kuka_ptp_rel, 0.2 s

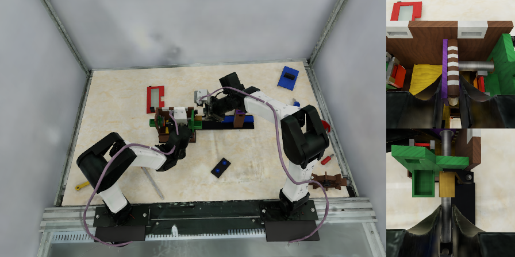R joints 28 105 76 -26 -37 -51, 359 -23 112, 12 76 -63, 99 -5 13, 13. L joints -50 97 36 40 -48 -15, 346 84 98, 97 0 -24, -1 -100 -1, 16. Camera -194 7 963, 51 2 -86, -2 -100 -4

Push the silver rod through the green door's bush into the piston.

R: PTP_REL {A1 1.19, A2 -2.82, A3 -5.38, A4 6.91, A5 3.00, A6 -1.18}
R: GRIP(0.0)
L: PTP_REL {A1 0.05, A2 -0.08, A3 -0.01, A4 -0.05, A5 0.04, A6 0.02}
L: GRIP(0.0)
